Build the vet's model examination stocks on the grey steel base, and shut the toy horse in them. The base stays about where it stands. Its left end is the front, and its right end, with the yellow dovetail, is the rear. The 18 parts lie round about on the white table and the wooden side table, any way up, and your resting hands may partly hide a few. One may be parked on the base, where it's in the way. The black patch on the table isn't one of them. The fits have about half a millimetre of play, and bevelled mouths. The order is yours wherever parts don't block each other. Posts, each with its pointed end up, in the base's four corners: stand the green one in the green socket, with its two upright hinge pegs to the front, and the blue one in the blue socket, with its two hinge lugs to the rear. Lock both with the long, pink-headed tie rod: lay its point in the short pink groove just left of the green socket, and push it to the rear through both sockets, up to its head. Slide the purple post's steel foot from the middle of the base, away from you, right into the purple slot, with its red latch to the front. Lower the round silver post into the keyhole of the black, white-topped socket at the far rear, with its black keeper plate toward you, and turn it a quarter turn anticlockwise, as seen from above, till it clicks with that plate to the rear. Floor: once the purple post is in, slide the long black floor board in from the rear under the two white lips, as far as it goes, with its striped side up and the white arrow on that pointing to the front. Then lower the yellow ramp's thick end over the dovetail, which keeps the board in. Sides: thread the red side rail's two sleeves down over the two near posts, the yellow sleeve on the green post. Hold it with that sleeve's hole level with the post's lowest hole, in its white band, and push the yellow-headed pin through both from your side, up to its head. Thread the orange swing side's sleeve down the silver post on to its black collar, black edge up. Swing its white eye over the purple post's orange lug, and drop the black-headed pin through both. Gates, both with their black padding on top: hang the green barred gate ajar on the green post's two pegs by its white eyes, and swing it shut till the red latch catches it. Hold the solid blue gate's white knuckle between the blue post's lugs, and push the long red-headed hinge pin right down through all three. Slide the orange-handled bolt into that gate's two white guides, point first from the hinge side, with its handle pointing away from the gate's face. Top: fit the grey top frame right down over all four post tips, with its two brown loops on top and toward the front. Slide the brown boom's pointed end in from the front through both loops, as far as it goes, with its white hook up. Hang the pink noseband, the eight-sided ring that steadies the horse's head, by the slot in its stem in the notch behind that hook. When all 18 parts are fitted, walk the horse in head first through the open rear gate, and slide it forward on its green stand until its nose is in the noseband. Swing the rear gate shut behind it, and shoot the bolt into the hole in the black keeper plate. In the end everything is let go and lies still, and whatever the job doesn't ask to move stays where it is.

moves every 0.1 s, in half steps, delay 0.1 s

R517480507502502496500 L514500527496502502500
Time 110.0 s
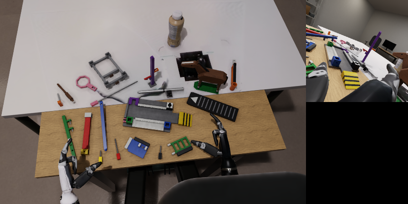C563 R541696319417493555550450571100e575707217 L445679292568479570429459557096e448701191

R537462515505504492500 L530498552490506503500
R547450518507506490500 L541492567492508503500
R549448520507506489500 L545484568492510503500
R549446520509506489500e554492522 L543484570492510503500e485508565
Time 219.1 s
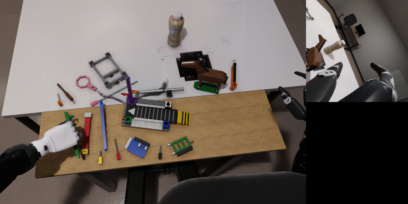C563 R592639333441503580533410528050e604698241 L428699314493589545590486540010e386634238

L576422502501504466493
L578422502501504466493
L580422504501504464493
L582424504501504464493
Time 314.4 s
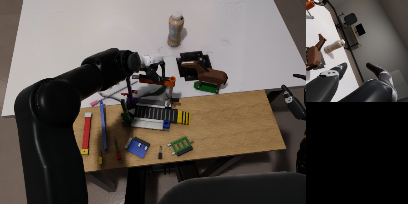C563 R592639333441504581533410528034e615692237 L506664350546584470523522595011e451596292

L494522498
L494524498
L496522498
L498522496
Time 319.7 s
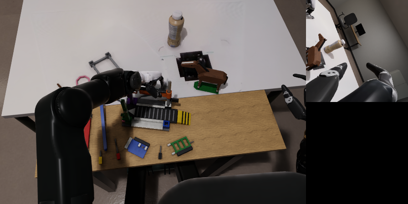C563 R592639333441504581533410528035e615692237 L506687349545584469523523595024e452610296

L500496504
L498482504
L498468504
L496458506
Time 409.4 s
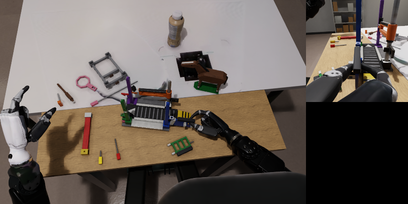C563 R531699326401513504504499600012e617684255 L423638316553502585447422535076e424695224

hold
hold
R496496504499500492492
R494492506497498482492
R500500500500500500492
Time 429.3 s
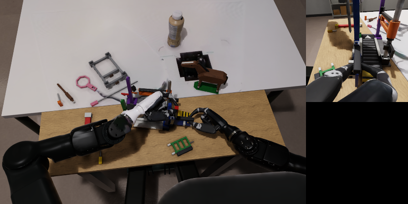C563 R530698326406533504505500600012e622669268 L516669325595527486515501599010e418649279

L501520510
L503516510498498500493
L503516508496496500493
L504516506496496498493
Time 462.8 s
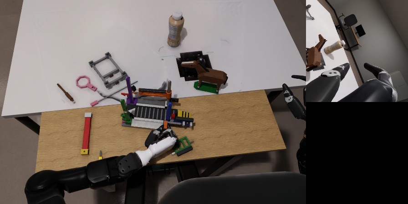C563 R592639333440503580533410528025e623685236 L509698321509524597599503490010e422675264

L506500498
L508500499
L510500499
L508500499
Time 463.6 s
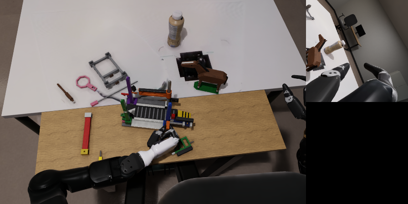C563 R592639333440503580533410528025e623685236 L512698320510525596599503489010e424676265

L508498501496500498494
L510498499
L510498501
L512500499
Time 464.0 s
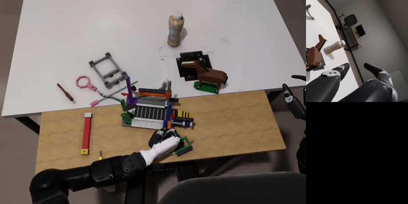C563 R592639333440503580533410528025e623685236 L513698320510526596599502489010e425676266

L514500499
L516498499e511496513
L518498499e513496515
L514498499
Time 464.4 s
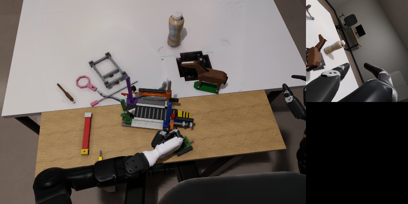C563 R592639333440503580533410528025e623685236 L515698320509526596599502490010e427677267

L514498497
L514498497
L514498499
L512498499
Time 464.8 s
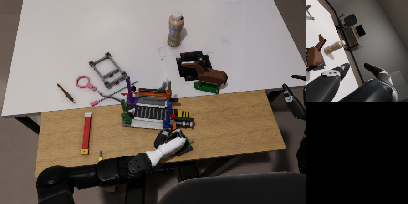C563 R592639333440503580533410528025e623685236 L518698320510526596599502489010e429677268

L510498499
L508500497
L506500496
L506500498e501494508
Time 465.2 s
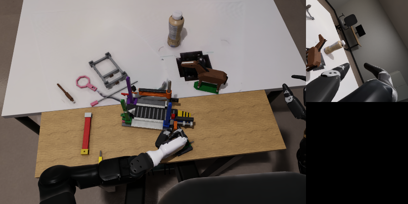C563 R592639333440503580533410528025e623685236 L518698320509526596599502490010e429677268

L504500498e501494508
L504498498
hold
hold
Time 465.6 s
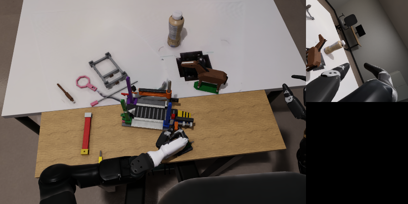C563 R592639333440503580533410528025e623685236 L519698320510526596599502489010e430676269

hold
hold
hold
L500500500500500500532
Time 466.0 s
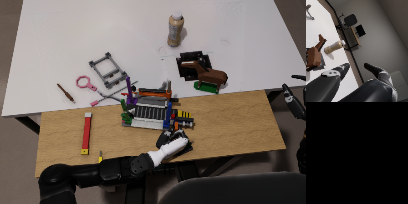C563 R592639333440503580533410528025e623685236 L519698319510526596599502489012e430676269

L500500500500500500532
L500500500500500500519
L500500502500500500505
hold
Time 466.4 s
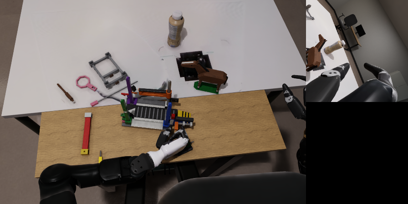C563 R592639333440503580533410528025e623685236 L519698319510526596599501489031e430676269

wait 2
L497496488
L496494480
L498494476
L493502485
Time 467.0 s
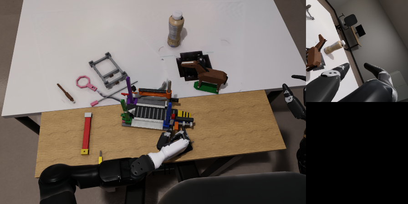C563 R592639333440503580533410528025e623685236 L520697317511526596599500489031e429676269

L495500488
L493500487
L495500486
L493500485e494490506
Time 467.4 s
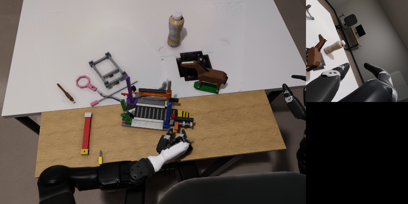C563 R592639333440503580533410528025e623685236 L519696314511526596599500489031e429676268

L493500485e493488508
L497496492
L496498498
hold
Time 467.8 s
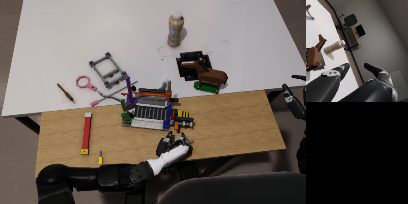C563 R592639333440503580533410528025e623685236 L519696312511526596599501489031e428675269

hold
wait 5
L470504496492498503512
L442510491481496507512
L426510494481496511508
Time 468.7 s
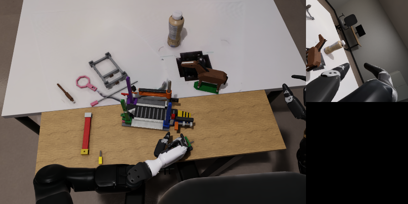C563 R592639333440503580533410528025e623685236 L512698311508535593599502490040e423672267

L426512498483496511500
L426516498483496513500
L426518498485494513500e452450494
L426516500485494511500e454450492
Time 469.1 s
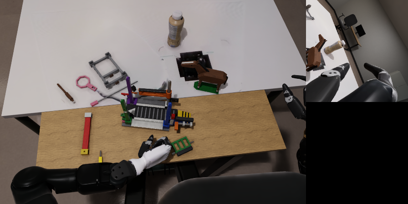C563 R592639333440503580533410528025e623685236 L498701310503547588599508493041e413665265

L426516500485494511500
L428516500487492509500
L428516498485492509500
L424516496481492509500
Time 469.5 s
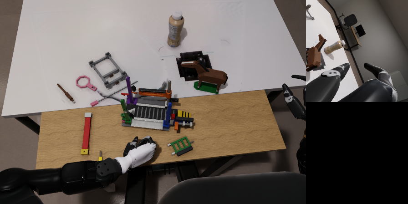C563 R592639333440503580533410528025e623685236 L485705309496557582599513496041e405657261

L424512500483492509500
L422504502483490509500
L421500504481490507500e467440485
L423496506483490507500e471438488
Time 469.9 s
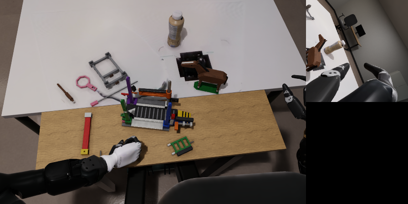C563 R592639333440503580533410528026e623685236 L471706308489568572599516500041e398648257

L421490510486490503500
L421488508484488499500
L421490508484488501500
L421496506488490499495
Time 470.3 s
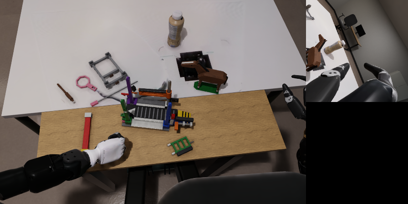C563 R592639333440503580533410528026e623685236 L459705308485576564599516505041e393640253

L424500502490490495495
L424506498490490497500e482466473
L450506498492494499500e491474487
L460504499496496500500
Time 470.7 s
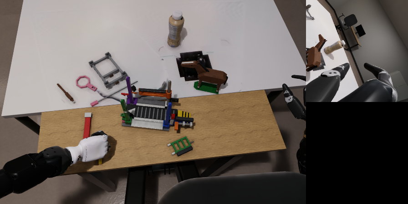C563 R592639333440503580533410528026e623685236 L446706308484580558599514509041e390635249

L466504497498498498500
L464506493498496498500
L468508494
L476508494496498500500
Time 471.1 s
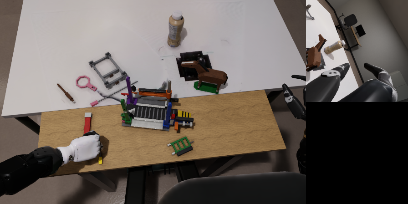C563 R592639333440503580533410528026e623685236 L440707308484581557599512510041e389633246

L480506494
L482504497
L482506495498498500500
L482506495e500488500
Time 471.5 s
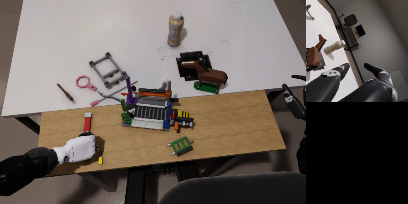C563 R592639333440503580533410528026e623685236 L437707307484582555599512511041e388632245

L484506495496500498500e500488502
L490500499
L496498504
hold
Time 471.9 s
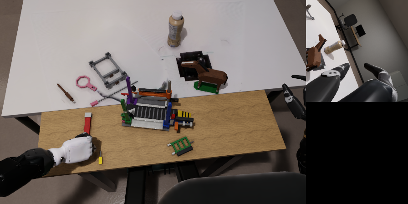C563 R592639333440503580533410528026e623685236 L435708307485582555599511511041e388631245

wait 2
L500504504
L497508508
L497512510
L501514510
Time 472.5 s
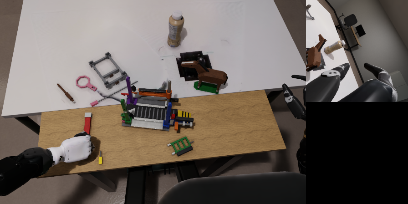C563 R592639333440503580533410528026e623685236 L434709308484582555599511511041e388631246

L501512508
L502512506
L502514506
L501514508
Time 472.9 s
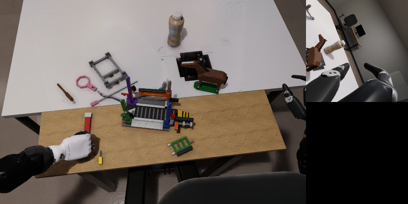C563 R592639333440503580533410528026e623685236 L434711310484583554599511511041e389633247

L501514510
L501512508
L502508504
L502504500
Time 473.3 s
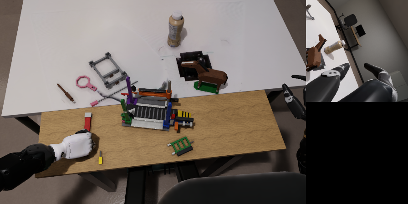C563 R592639333440503580533410528026e623685236 L433712311484583554599511511041e390634248

hold
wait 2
L506504500
L508506503504500500500
L506508502
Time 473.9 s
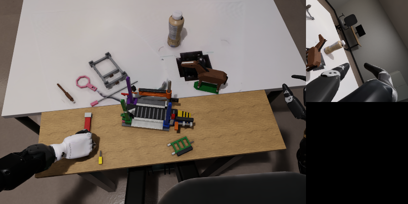C563 R592639333440503580533410528026e623685236 L434713312485582555599511511041e390635249

L502508498
L502506500
L500506500
L500506502
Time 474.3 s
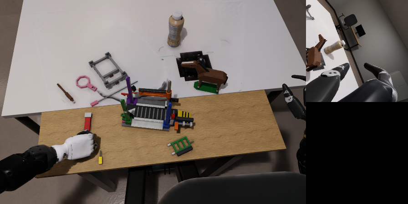C563 R592639333440503580533410528026e623685236 L435714311485582556599510511041e390636249

L498506500
L498508500
L500500500
hold
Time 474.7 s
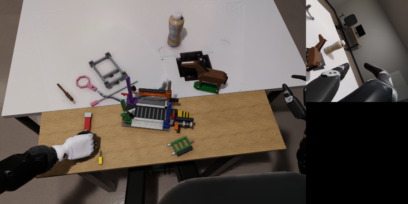C563 R592639333440503580533410528026e623685236 L435714311485581556599510511041e390636249

hold
hold
L496504500498500500461
L494506498498500500461
L494504500498500500483
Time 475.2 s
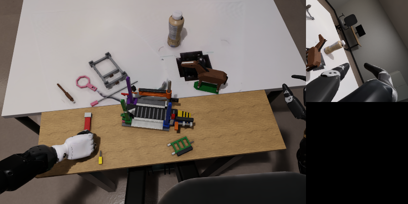C563 R592639333440503580533410528026e623685236 L434714312485582556599511511021e390636249

L496502500498500500483
L498482498498500502483
L498462498
L500448500
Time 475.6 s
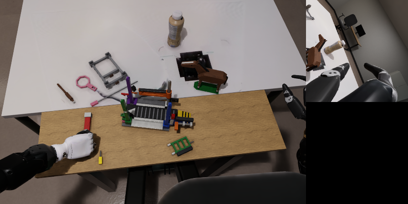C563 R592639333440503580533410528026e623685236 L435711311485583554599511510021e390634248

L496442506
L498460506
L498480506
L498494502
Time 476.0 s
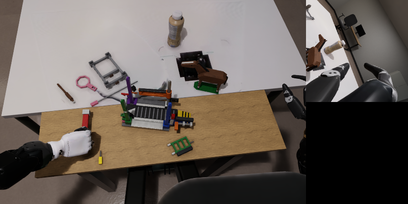C563 R592639333440503580533410528026e623685236 L434706311485582555599511510021e389630247

L498496502
L498496502
L500496500
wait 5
L519490489495494486490
L538480477490488473490
L544474471488488469490
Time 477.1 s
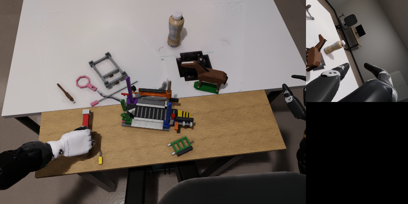C563 R592639333440503580533410528026e623685236 L438703310490586551599502515021e388629246

L544474471488490469490
L544470475486490469490
L546468476486490469490
L548466476486490469490
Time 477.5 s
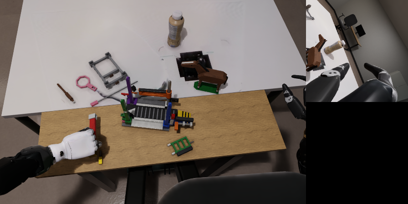C563 R592639333440503580533410528026e623685236 L448696304508591540595480525021e387629243

L548464476486492469490
L546462478486492469490
L544460479487492467490
L544458481487492467490
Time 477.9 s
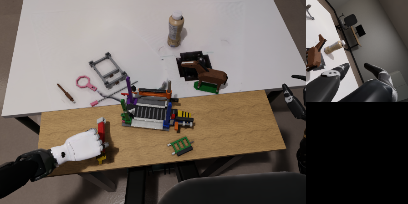C563 R592639333440503580533410528026e623685236 L456689300525591532588464533021e387629242

L543458483486492469490
L543456485486494469490
L541454485484494469490
L539454487484494469490
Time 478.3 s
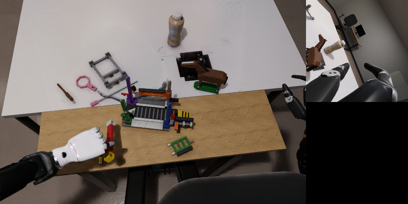C563 R592639333440503580533410528026e623685236 L464680297544587523576450542021e387629241

L539452487487496467490
L537450491487496467490
L537450491484494469490
L535450493484496469490
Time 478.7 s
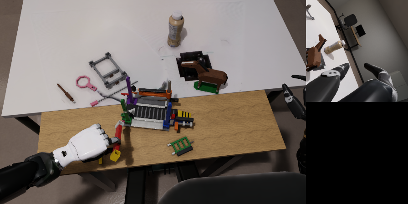C563 R592639333440503580533410528026e623685236 L472669295564575516559439553021e387629241

L535450495485496467490
L532450499485496467490
L530450496484496469490
L528450500484496469490
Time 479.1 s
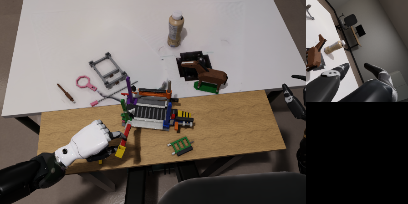C563 R592639333440503580533410528026e623685236 L477659295579560510542435563021e387630243

L526450504484494469490
L523450508482494469490
L521452510482494469490
L517454513484494471490
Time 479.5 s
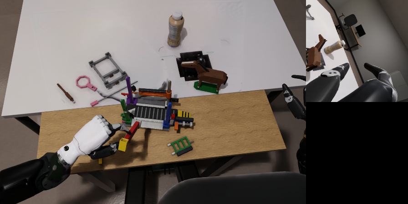C563 R592639333440503580533410528026e623685236 L481650296589544507526436572021e388632244

L515456515482492471490
L511458519480492472490
L511460519480492472490
L506462523482490473490e507520513
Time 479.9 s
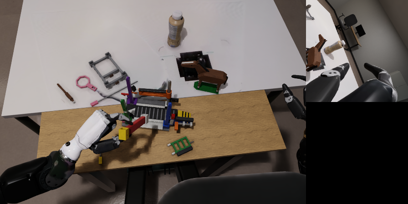C563 R592639333440503580533410528026e623685236 L482642300596526508508445583021e389634247

L506466523480490474490e507520513
L503482512487494485490
L504494502
hold
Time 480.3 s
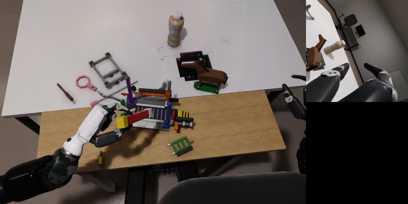C563 R592639333440503580533410528026e623685236 L483637302598516510499451587021e390636249

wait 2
L499492512489494489490
L498482524479490480490
L498478526478490478490
L498476526478490478490
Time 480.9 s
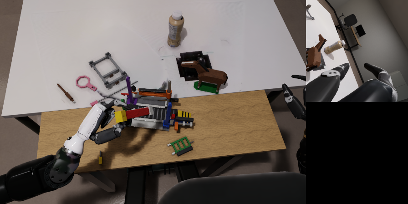C563 R592639333440503580533410528026e623685236 L482635307599507515489464593021e391636250

L498478526476488478490
L498480524476490478490
L498484522477490480490
L496486524475490480490
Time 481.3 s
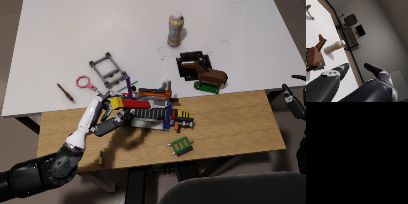C563 R592639333440503580533410528026e623685236 L480632313597494525475488596021e393636254

L496488524475492480490
L496488522475492480490
L496490522475490480490
L499488518475492480490
